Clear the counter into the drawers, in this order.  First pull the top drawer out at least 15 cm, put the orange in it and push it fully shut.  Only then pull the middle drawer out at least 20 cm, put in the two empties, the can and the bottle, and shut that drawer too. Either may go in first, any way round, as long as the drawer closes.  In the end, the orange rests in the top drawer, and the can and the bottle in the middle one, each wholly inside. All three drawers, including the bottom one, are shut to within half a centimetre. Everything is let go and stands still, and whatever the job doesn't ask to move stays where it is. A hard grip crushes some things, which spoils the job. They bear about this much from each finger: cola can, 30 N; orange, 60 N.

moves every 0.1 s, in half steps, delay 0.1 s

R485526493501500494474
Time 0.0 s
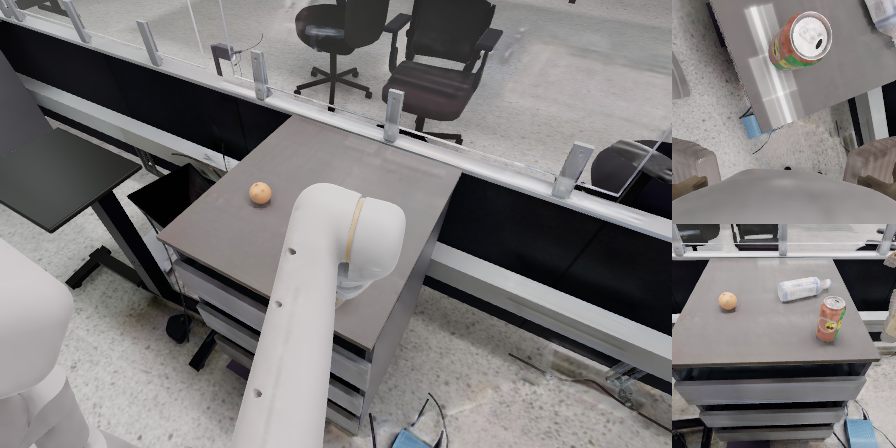C549 R509640339505595532429526434177e454606242

R472550486500500488474
R468554477501500486485
R466552477501500486470
R466556477501500486472
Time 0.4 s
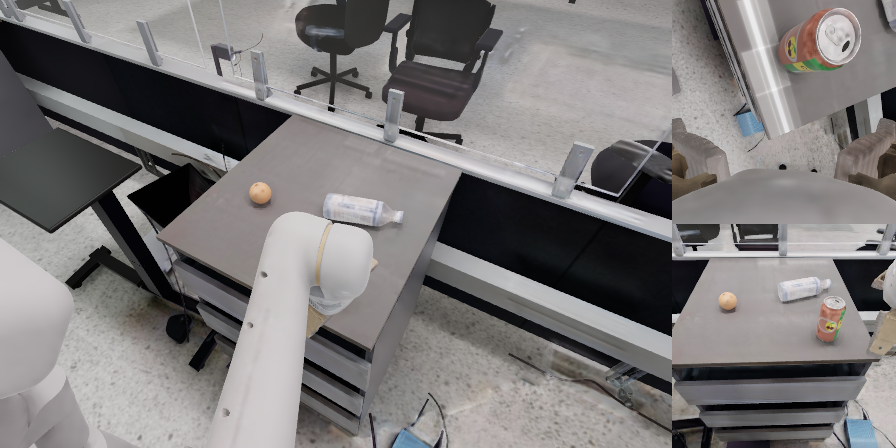C549 R503652337513594533432533434140e447605235

R468552479501500486484
R468554477501500486471
R466556479503498486473
R468554479503498486485
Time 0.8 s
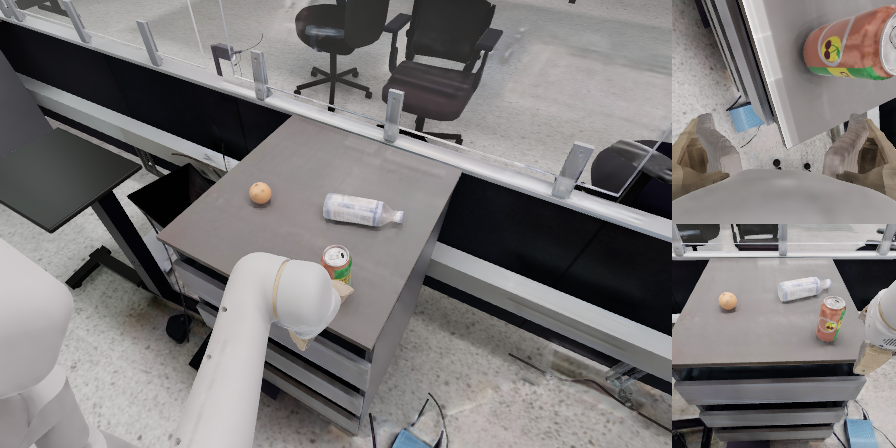C549 R496664334521591535437540434100e437604228

R469556481503498486481
R469560483503498486482
R471558482503498486490
R472558486502496488500
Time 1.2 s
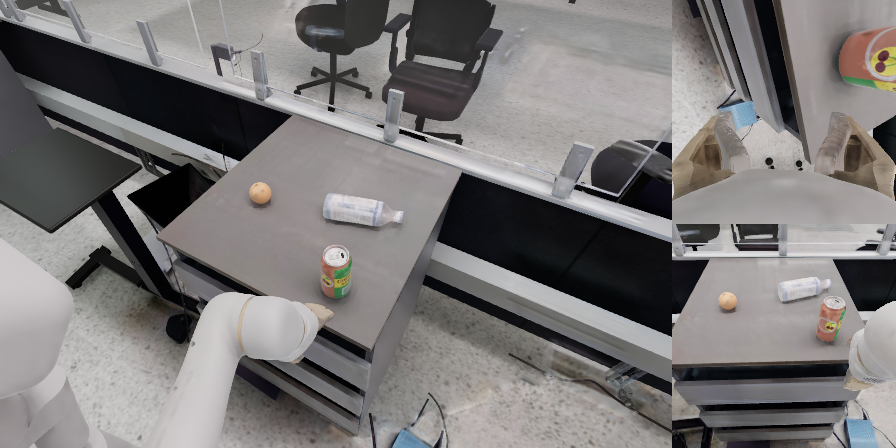C549 R489678331530588538442548434082e427604223

R474562488502494488500
R475562491502494488500
R480562498502494490500
R482566507502490492500
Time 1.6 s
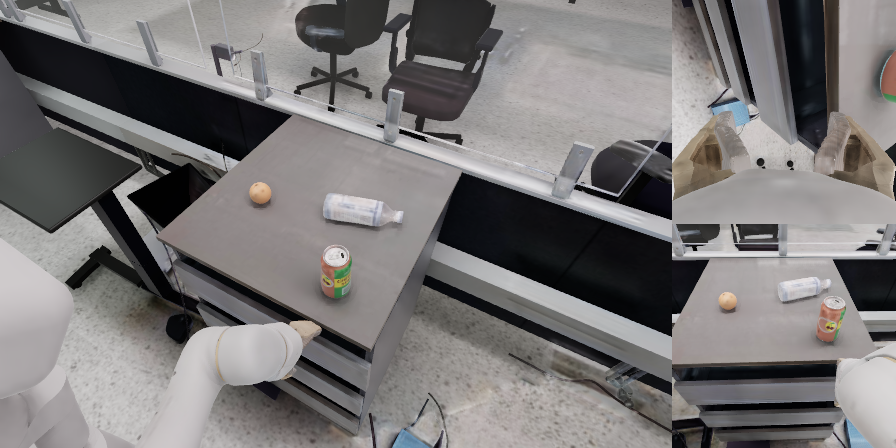C549 R485689330534585541448553433082e424605222

R484566507501490494500
R490568516500490498500
R496568528502488500500
R497568532502486500500
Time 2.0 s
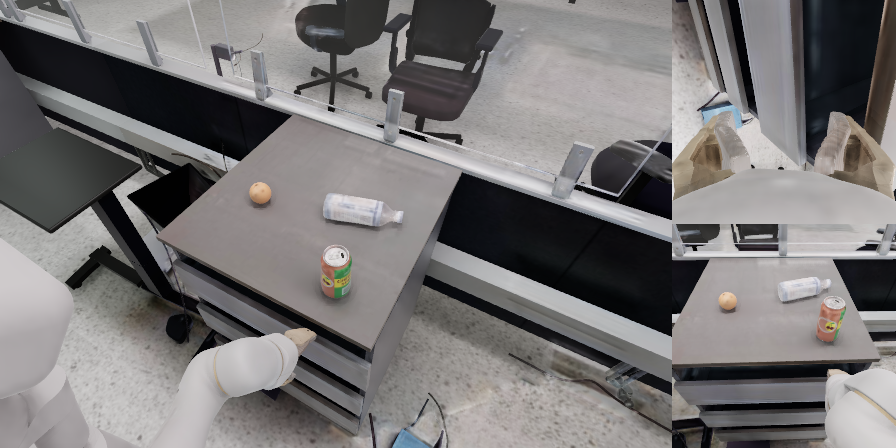C549 R484702334534582545455557431082e428604226

R503566535502488500500
R508564542502488502500
R506560540499488504500
R510550533499494504500
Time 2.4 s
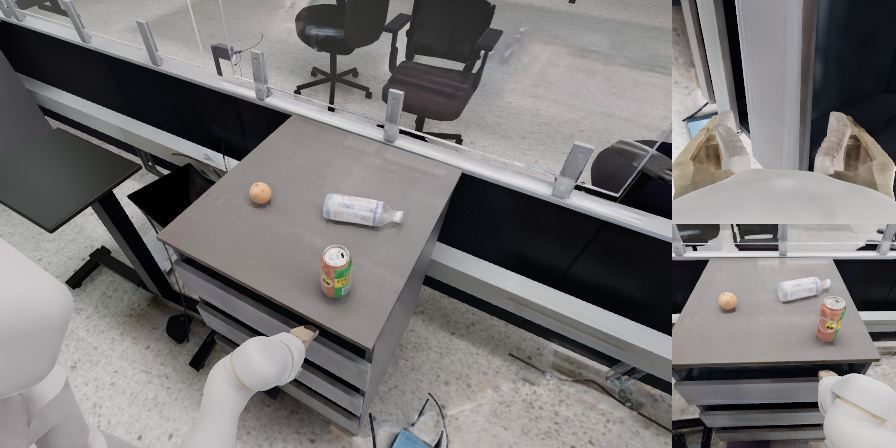C549 R485713341530582549461558428082e440604234

R512538529
R512532529
R511528527
R508524522498498502481
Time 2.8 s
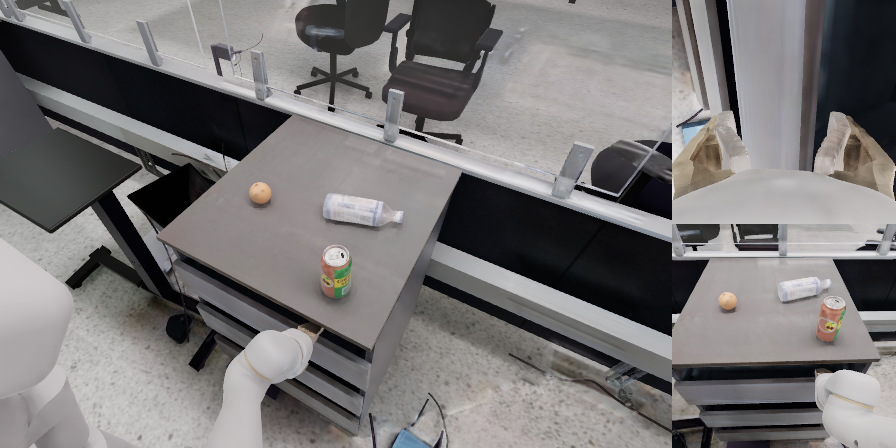C549 R488719347529582550461558428082e449605242

R507518518500498500481
R506508511500500500460
R503502507500500502460
R492498488495500503461
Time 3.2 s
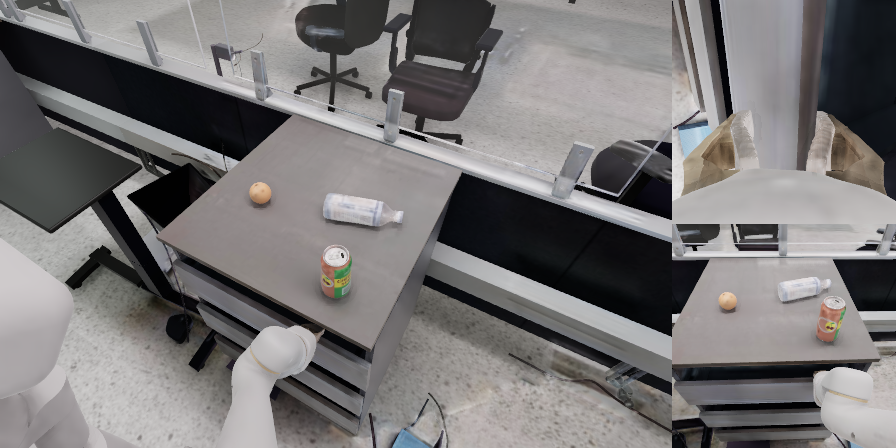C549 R489721349529582550461557428040e452606244

R480500467491500504473
R471500451489500506474
R469500445489500506475
R464500437491500506477
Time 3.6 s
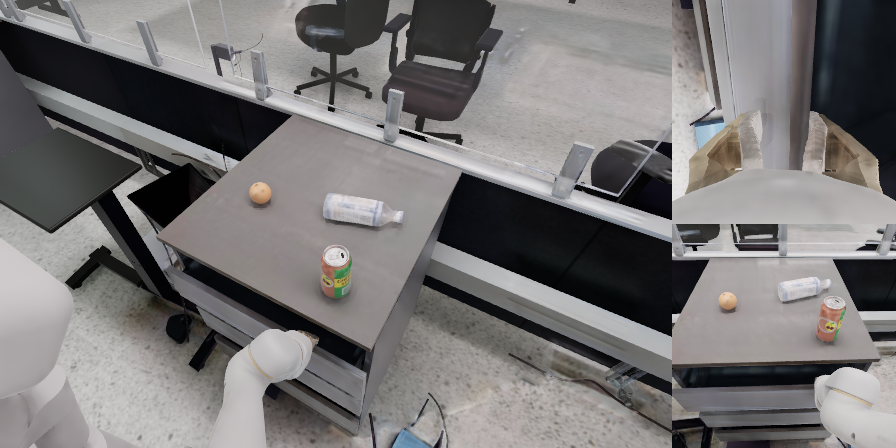C549 R485721341525586544459550424035e447605240

R463500433489500506478
R466500438489500504479
R466500438491500504481
R464498435489500506481
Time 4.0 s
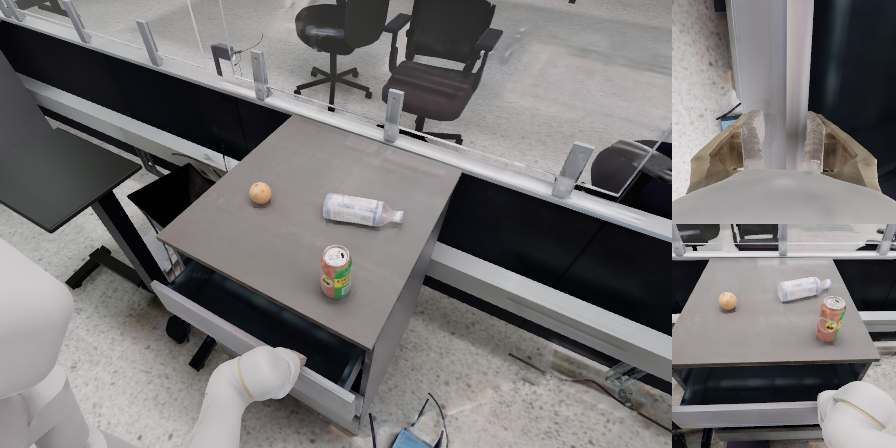C549 R477720328521590537457543421031e437604232

R468498438489500504482
R468498438491500504484
R466498436491500504484
R472498445491500504485
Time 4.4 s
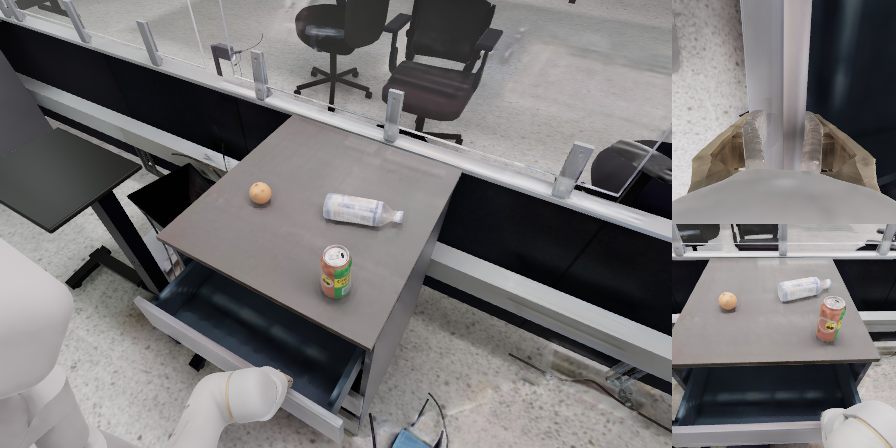C549 R470720315517594530455534417027e425604225

R481498461
R488498471
R493496482500502498540
R499492494500502498540
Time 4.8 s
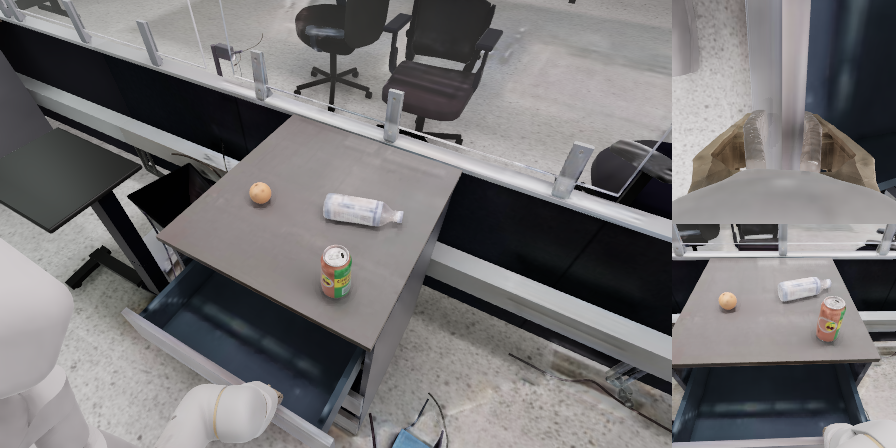C549 R467720310516594529455533417035e418604221

R500450498500500498540
R500410500500500500540
R504432503502502498527
R502476502502502498512
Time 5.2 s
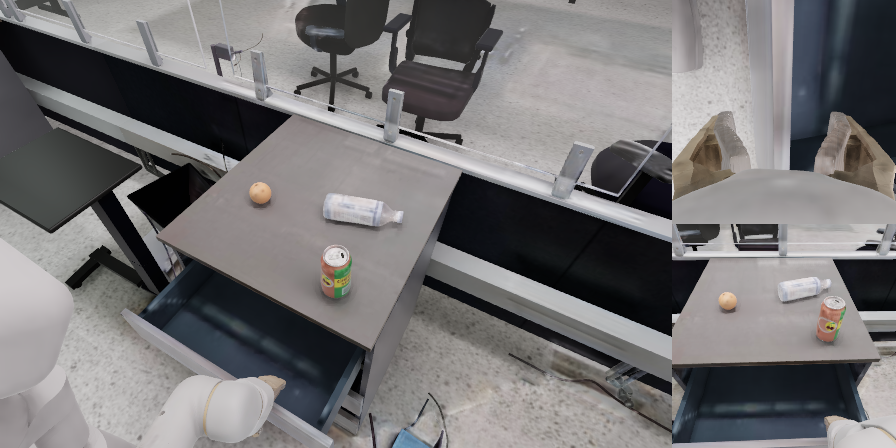C549 R467708310517594528455533417093e413605218

hold
hold
hold
R494468531504506503500
R485440562507514504500
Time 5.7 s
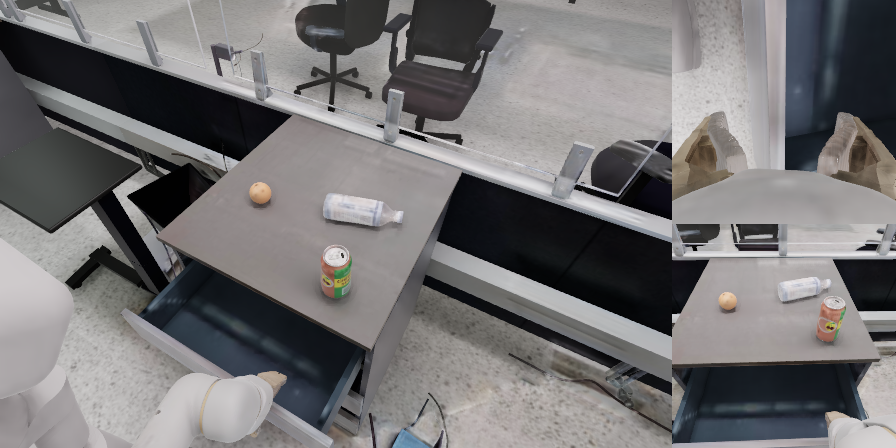C549 R467706311517594528453533418094e412605218

R482430580511514504500
R481434582511512506500
R483436584509512508500
R480438586509512508500
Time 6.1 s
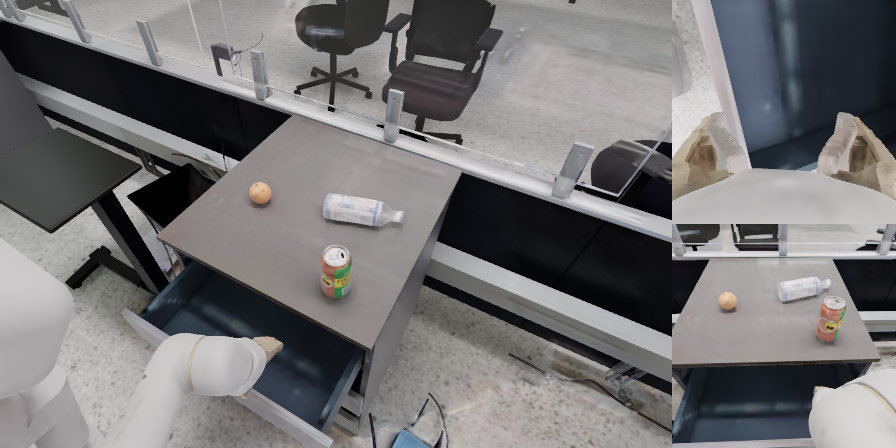C549 R463691327517593533442537427094e418605221

R480444590508510510500
R481448590508510510500
R485462585508508512500
R484472576506506511500
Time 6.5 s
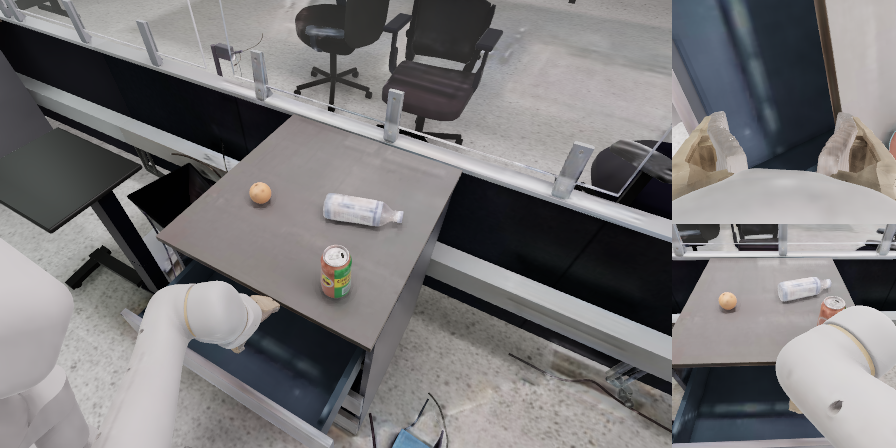C549 R460680344514591538433537435094e429604229

R488478569504506511500
R486480571504504511500
R487482573503506513500
R487484571503506513500
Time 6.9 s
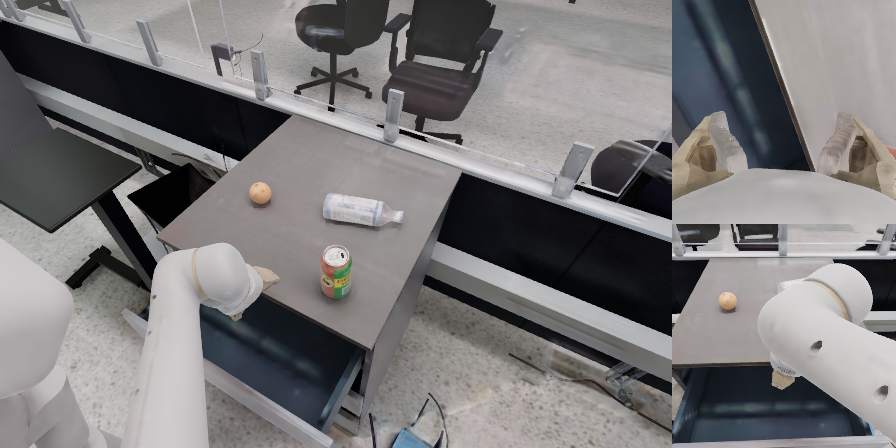C549 R459674360509591540426533442094e443605240

R487488573502504513500
R491488574502506513500
R489490573503506513500
R489490571502506513500
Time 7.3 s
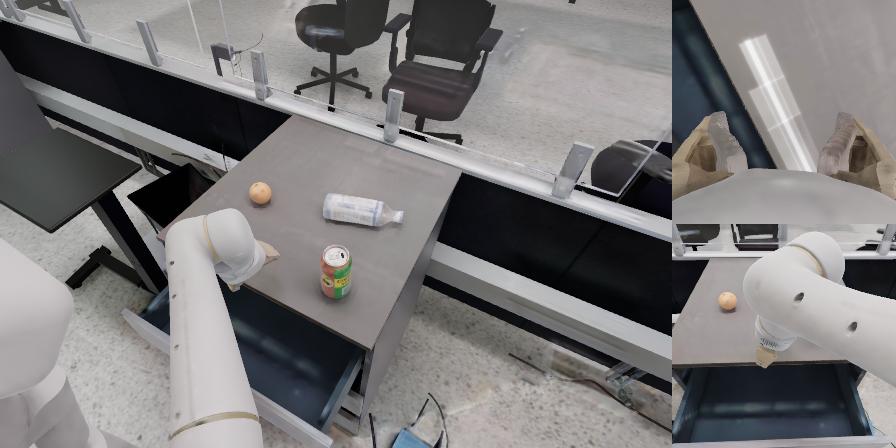C549 R457671374504591542420528447094e455606252

R491490574501506515500
R491492576501506515500
R491494574502508513500
R489494575502506513500
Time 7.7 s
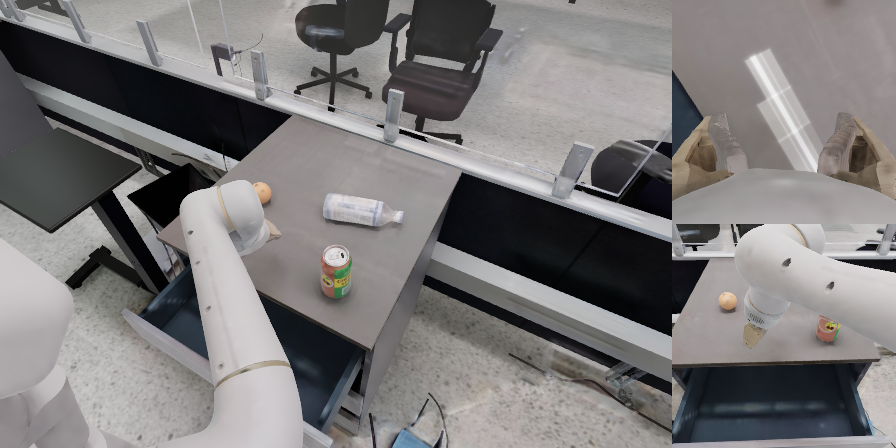C549 R456668386499590543415522452094e462609263

R489494573502506513500
R491494574502508513500
R489494575502508513500
R489496575502506513500
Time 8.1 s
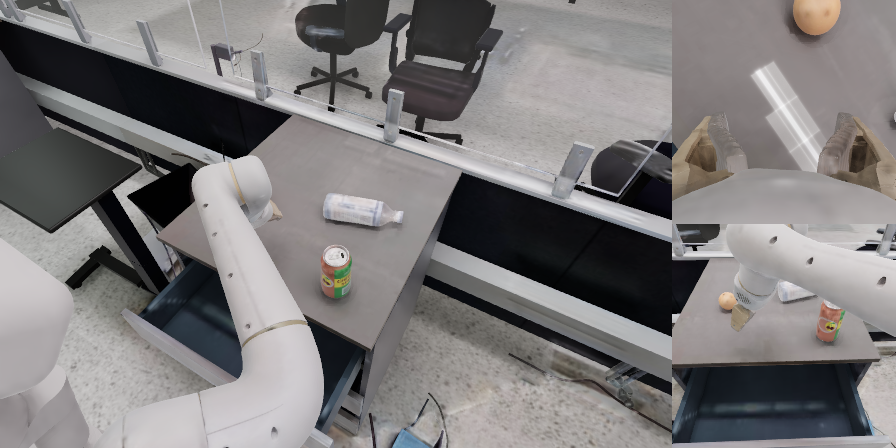C549 R455665400494589545410515458094e468612277

R489498575500506512505
R491498574500506512505
R488500569502506513500
R491504545500504508500
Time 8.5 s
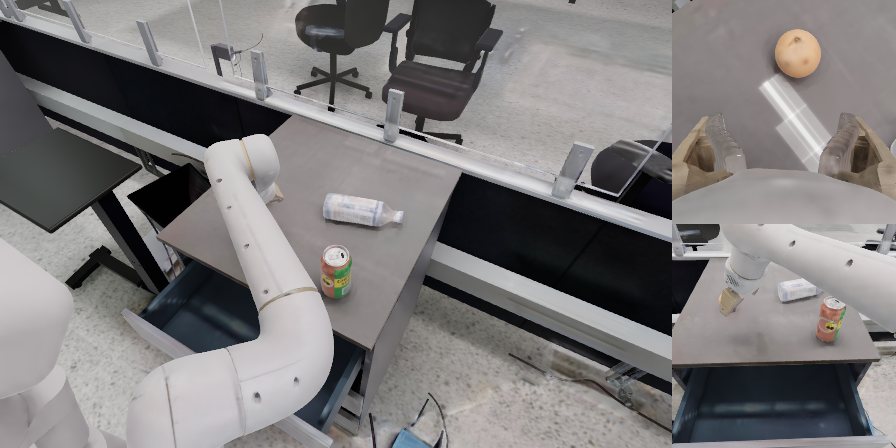C549 R454664414489588546407507463098e471615289

R492504537499502504500
R494502538499502504500
R492504537501502504500
R496504530
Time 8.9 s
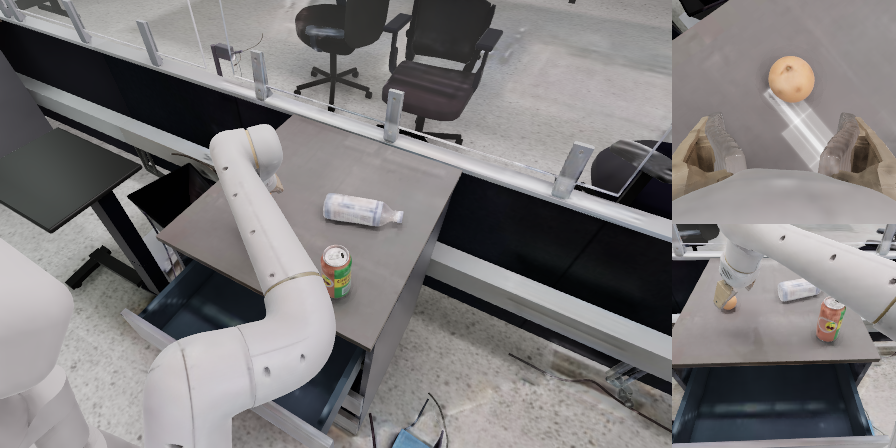C549 R453664421487587547406504465098e472618296

R497502524500502502500
R496502520
R494504517500500502500
R497504516
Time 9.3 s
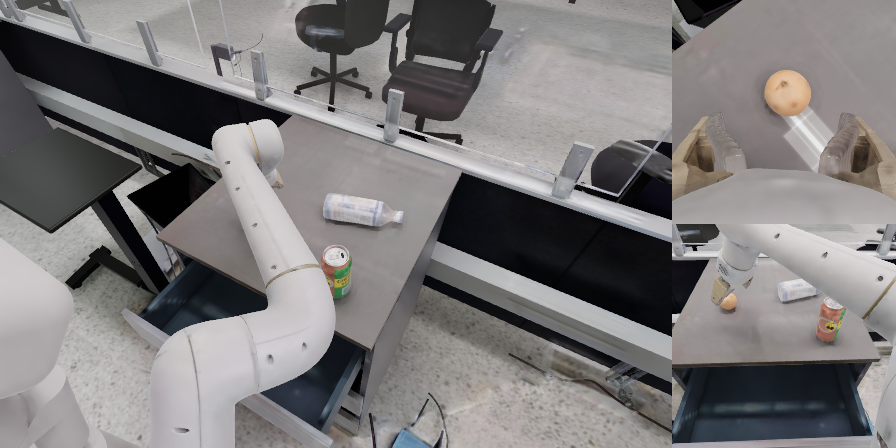C549 R452663425486587547406503466098e472619301

R497504514500502502500
R497504514
R497502514500500502500
R498502512
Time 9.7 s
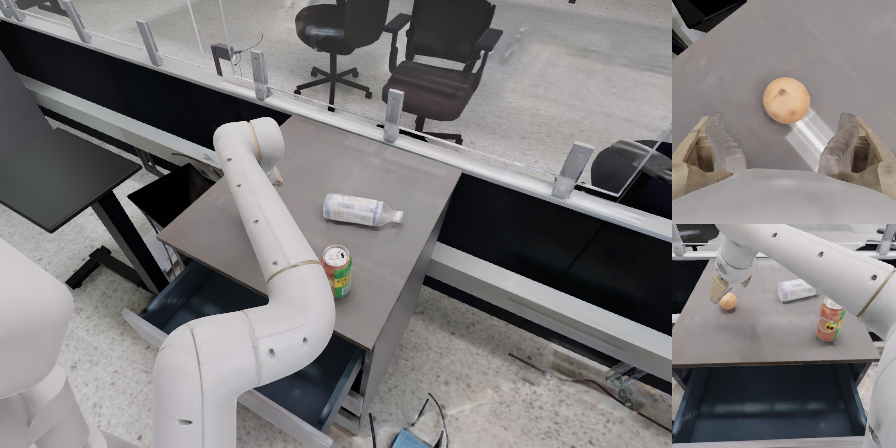C549 R452663427486587547406502467098e472619302

R497504505
R497504504
R498504502
R498504502
R498504502
R498502502
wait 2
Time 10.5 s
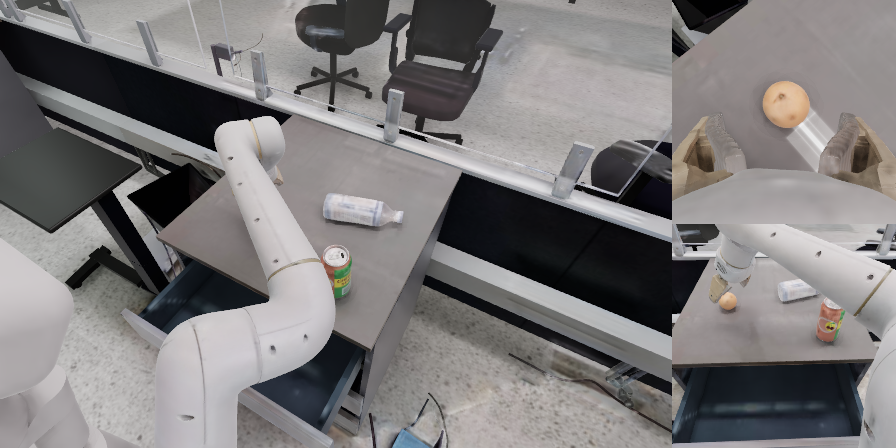C549 R452664427485587547406502467098e472620304

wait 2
R496524511
R493546525
R492554527
R493548523
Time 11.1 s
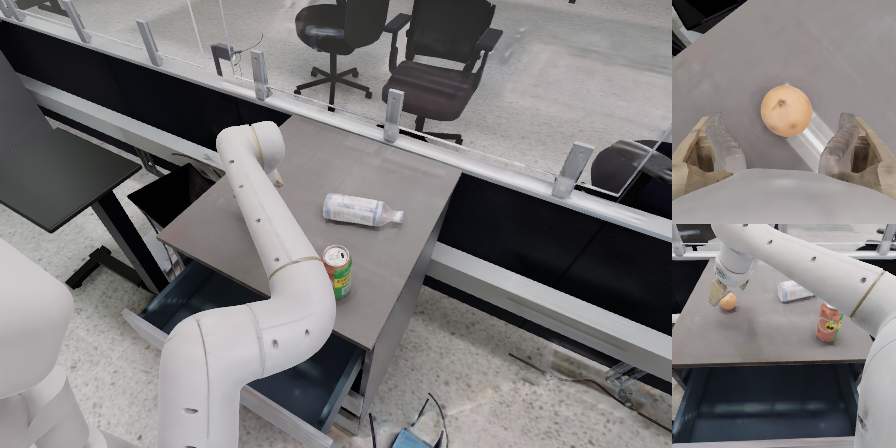C549 R451670431485587547406502467098e473621306

R494540519
R494538517
R495528513500500500493
R498520510500500500493
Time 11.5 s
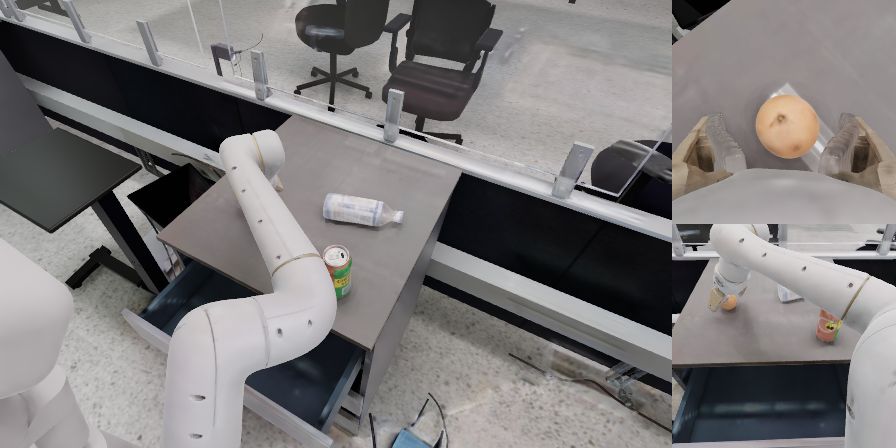C549 R450677435485587547406502467096e473623310

R499510506500502500460
R500504502500502500460
R500500500500500500460
R500498500500500500473
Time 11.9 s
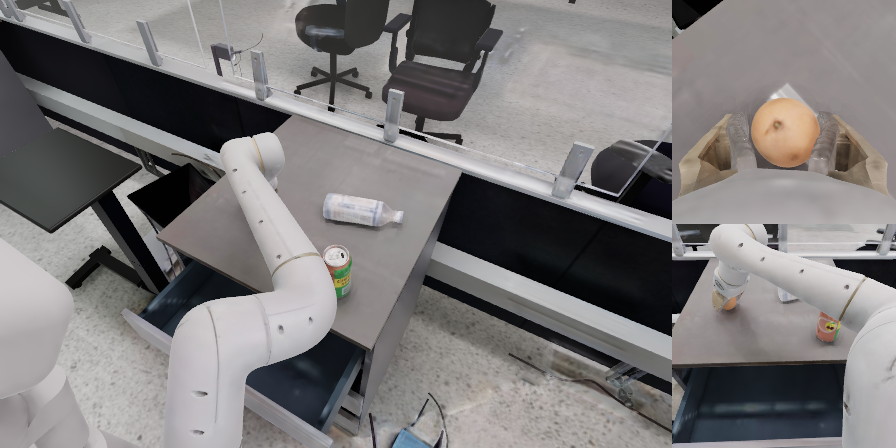C549 R450679435485587547406502467052e473624311

R500476498500500500482
R500452498500500500484
R500434498502500500484
R498432498502500500484
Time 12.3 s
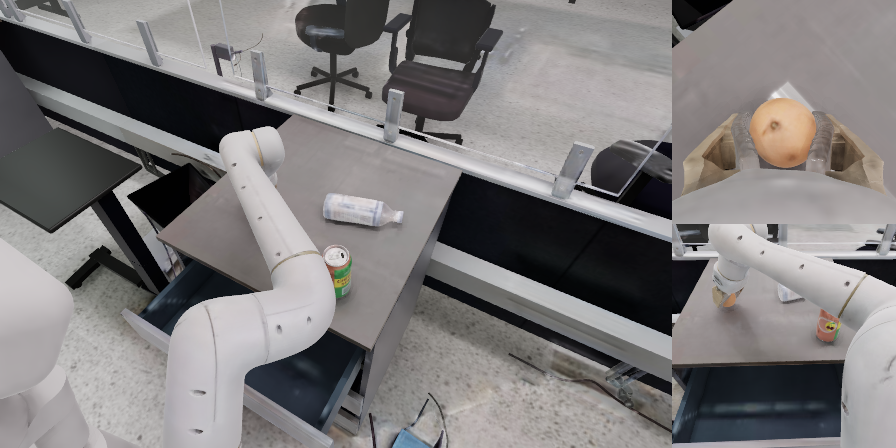C549 R450672435485587546406501467050e472623311

R500456500
R498480502
R498494500
R500494500
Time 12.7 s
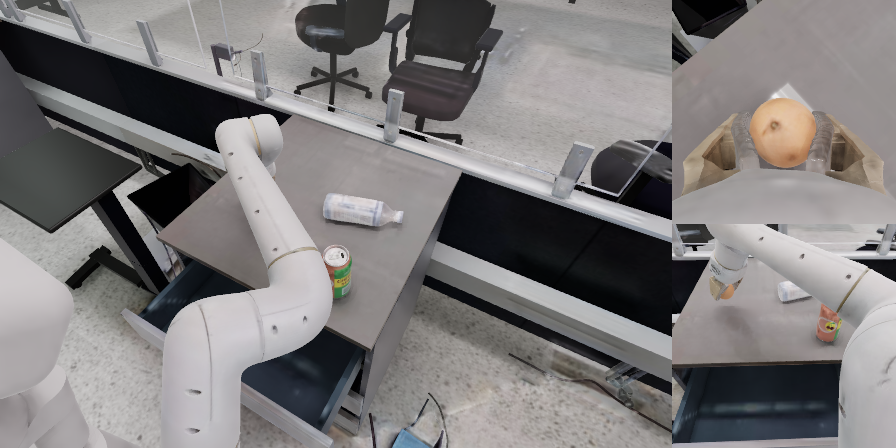C549 R450667435485587547406501467050e471622311

R500494500
R500494500
R500494500
R500496500
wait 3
R494498470498502502490
R488496440495504503490
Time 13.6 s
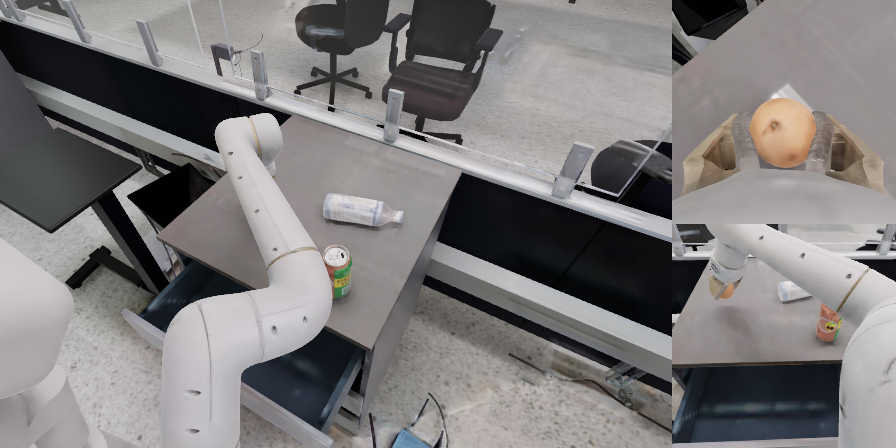C549 R448667431484588545405500468050e471621307

R489492432495504503490
R494494431496504501490
R491498427494504501490
R492496431494504501490
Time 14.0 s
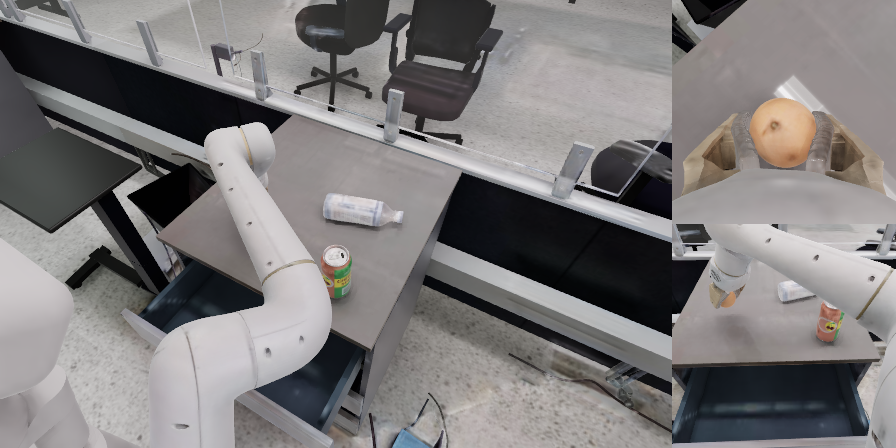C549 R446667417484589542405497470050e471617297

R492498431496504501490
R490502429494506501490
R494500431494506501490
R492502431494504501490
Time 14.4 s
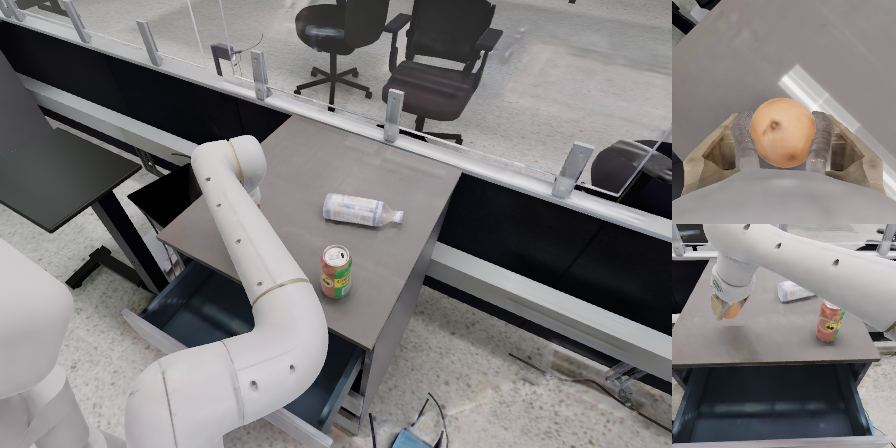C549 R443667405484591539404495473050e469614287

R492504429494506501490
R491502433496506499490
R491504433494506499490
R491506427492506498490
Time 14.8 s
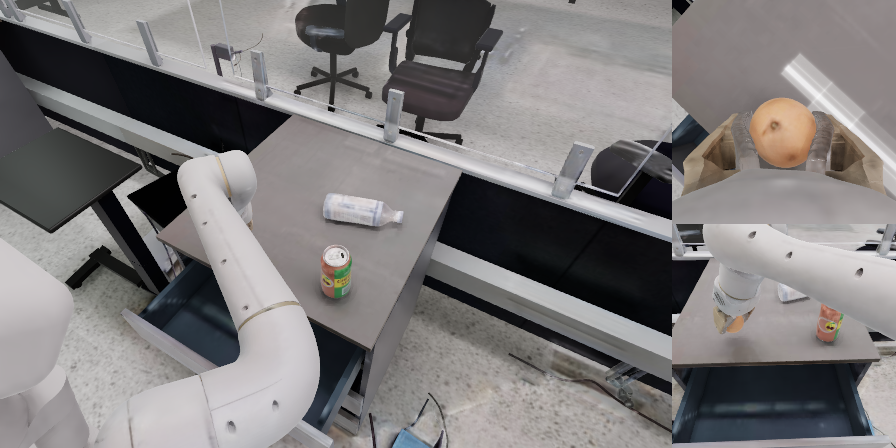C549 R440668390485593534403493477050e465610274

R492506431494506499490
R492508431494506499490
R492514429492506498490
R493514433492506498490
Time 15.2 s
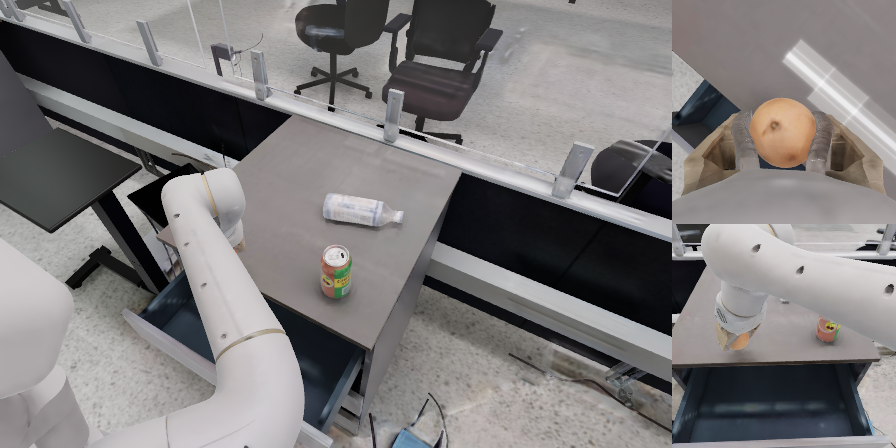C549 R438670378487594530402493480050e461608265

R495520436492506498490
R495526434492508498490
R496528438493508496490
R501538445491506496490
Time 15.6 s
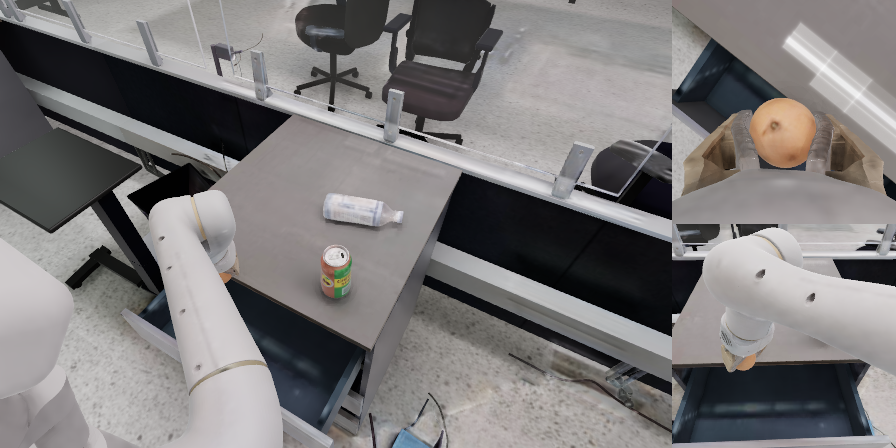C549 R437676364489596525401493485050e455606255

R504550450490506498490
R505552454490506500490
R510554461492506500490
R511562466492506500490
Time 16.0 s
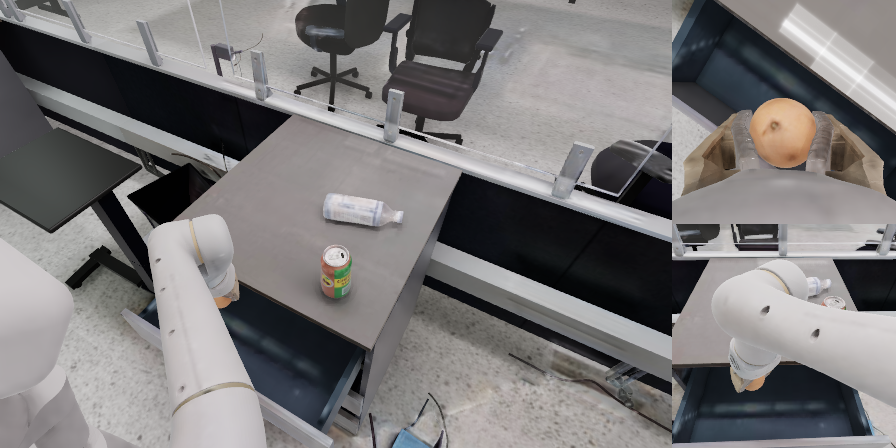C549 R437685357490598520401492489050e453605251

R513562468490506500490
R512564472491504502490
R513570474491504502490
R513568474491504502490
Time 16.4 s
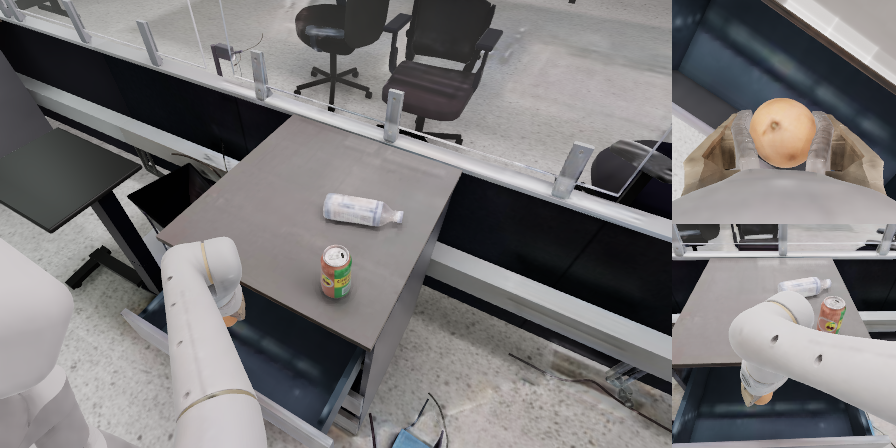C549 R440699351490599514401491493050e454606251

R513568476493504503490
R515570477493504505490
R515568477493504505490
R514570480493502503490
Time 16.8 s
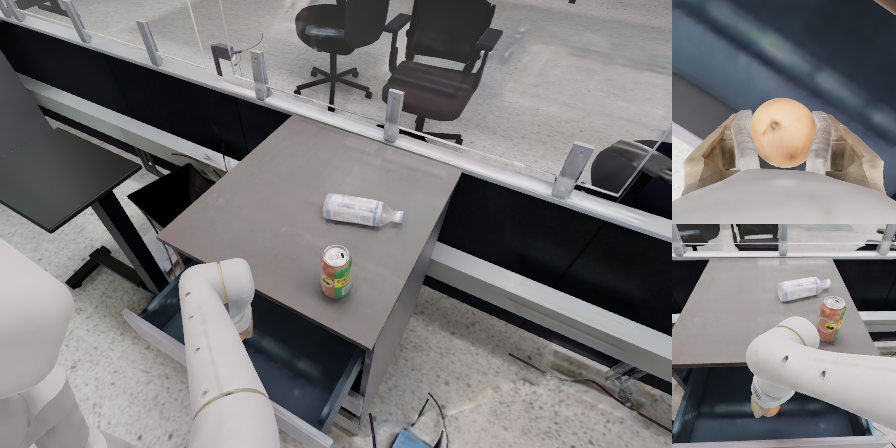C549 R442710347488599511401488495050e456607254

R514572480495502503490
R510570480495502505490
R510570482495502505490
R509576487
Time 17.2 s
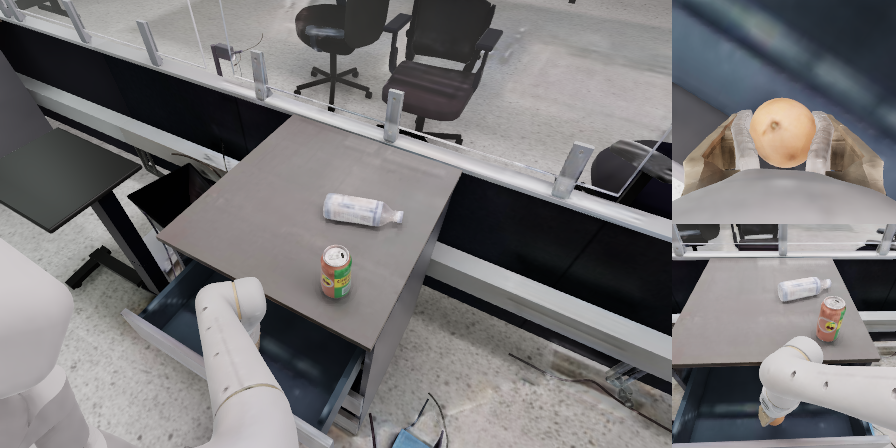C549 R444723345486599509401486496050e461609258

R506558489
R500546492
R498548498
R499542496
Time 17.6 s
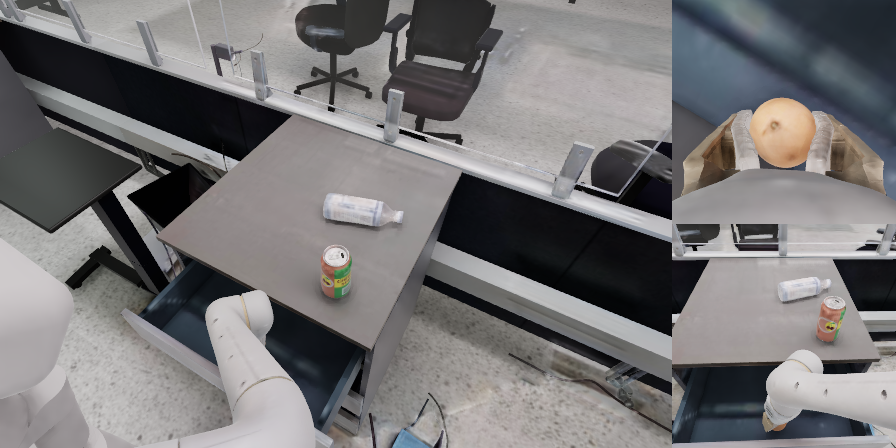C549 R445734344486599509401486497050e465611262

R499528496
R501514496498500502536
R501506496498500502536
R500504498498500500526
